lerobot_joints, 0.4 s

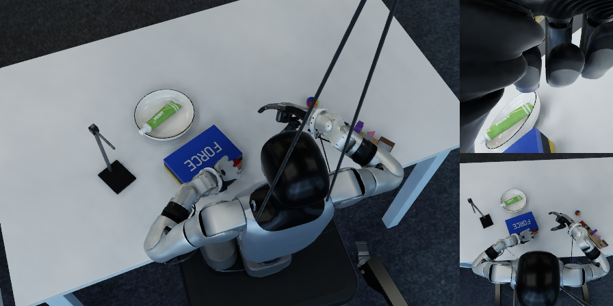R joints -10 -58 15 -39 11 35 24, 270 -73 171, -14 93 -35, 98 18 10, 75, tips -33 51 135, -30 144 128, -32 75 77, -47 78 73, -57 80 60. L joints -4 48 -34 -29 68 -25 -32, 214 75 32, 4 9 -100, 42 -91 -7, 59, tips 8 62 135, 7 136 131, 14 82 77, 29 84 75, 42 84 66. Camera -418 243 1305, 49 -14 -86, -28 -96 0
{"right_j1.pos": -9.8, "right_j2.pos": -57.9, "right_j3.pos": 14.6, "right_j4.pos": -38.9, "right_j5.pos": 11.1, "right_j6.pos": 34.8, "right_j7.pos": 24.3, "right_grip.pos": 89, "right_thumb_x.pos": -32.7, "right_thumb_y.pos": 51.3, "right_thumb_z.pos": 135.3, "right_index_x.pos": -29.7, "right_index_y.pos": 144.2, "right_index_z.pos": 128.1, "right_middle_x.pos": -32.5, "right_middle_y.pos": 75.1, "right_middle_z.pos": 77.3, "right_ring_x.pos": -47.2, "right_ring_y.pos": 77.9, "right_ring_z.pos": 73.0, "right_little_x.pos": -56.9, "right_little_y.pos": 80.5, "right_little_z.pos": 59.7, "left_j1.pos": -3.7, "left_j2.pos": 48.5, "left_j3.pos": -34.3, "left_j4.pos": -29.2, "left_j5.pos": 68.2, "left_j6.pos": -24.6, "left_j7.pos": -31.5, "left_grip.pos": 69, "left_thumb_x.pos": 8.3, "left_thumb_y.pos": 62.0, "left_thumb_z.pos": 135.3, "left_index_x.pos": 6.7, "left_index_y.pos": 135.7, "left_index_z.pos": 131.0, "left_middle_x.pos": 13.9, "left_middle_y.pos": 81.8, "left_middle_z.pos": 76.6, "left_ring_x.pos": 29.1, "left_ring_y.pos": 83.9, "left_ring_z.pos": 74.7, "left_little_x.pos": 42.4, "left_little_y.pos": 84.4, "left_little_z.pos": 66.1}

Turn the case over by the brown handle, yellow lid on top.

{"right_j1.pos": 3.0, "right_j2.pos": -56.1, "right_j3.pos": 0.5, "right_j4.pos": -41.3, "right_j5.pos": 21.7, "right_j6.pos": 38.6, "right_j7.pos": 23.5, "right_grip.pos": 93, "right_thumb_x.pos": -32.8, "right_thumb_y.pos": 51.5, "right_thumb_z.pos": 135.3, "right_index_x.pos": -29.8, "right_index_y.pos": 144.1, "right_index_z.pos": 128.2, "right_middle_x.pos": -32.5, "right_middle_y.pos": 75.1, "right_middle_z.pos": 77.3, "right_ring_x.pos": -47.2, "right_ring_y.pos": 77.9, "right_ring_z.pos": 73.0, "right_little_x.pos": -56.9, "right_little_y.pos": 80.5, "right_little_z.pos": 59.7, "left_j1.pos": -13.6, "left_j2.pos": 30.8, "left_j3.pos": -34.3, "left_j4.pos": -31.8, "left_j5.pos": 57.6, "left_j6.pos": -7.0, "left_j7.pos": -59.9, "left_grip.pos": 19, "left_thumb_x.pos": 8.3, "left_thumb_y.pos": 61.9, "left_thumb_z.pos": 135.3, "left_index_x.pos": 6.4, "left_index_y.pos": 136.5, "left_index_z.pos": 130.8, "left_middle_x.pos": 14.0, "left_middle_y.pos": 81.8, "left_middle_z.pos": 76.6, "left_ring_x.pos": 29.1, "left_ring_y.pos": 83.9, "left_ring_z.pos": 74.7, "left_little_x.pos": 42.4, "left_little_y.pos": 84.4, "left_little_z.pos": 66.2}
